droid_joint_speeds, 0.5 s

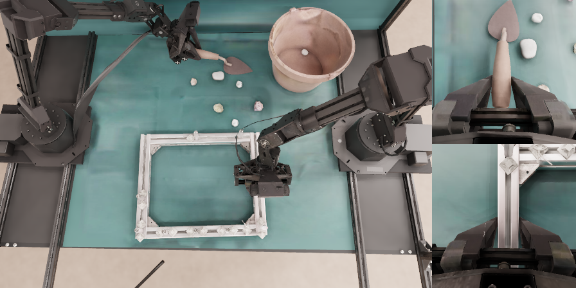R joints 10 16 32 -135 -47 64, -166 -138 22, -52 -2 -85, -4 100 0, 30. L joints 47 24 14 123 -41 -90, 281 51 48, -11 -66 -74, -99 6 10, 25. Camera -302 -6 895, 31 -1 -95, 2 -100 1

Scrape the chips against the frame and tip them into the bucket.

[0.00, 0.00, 0.00, 0.00, 0.00, 0.00, 1.00, -0.01, 0.01, -0.03, 0.07, -0.02, -0.06, 1.00]
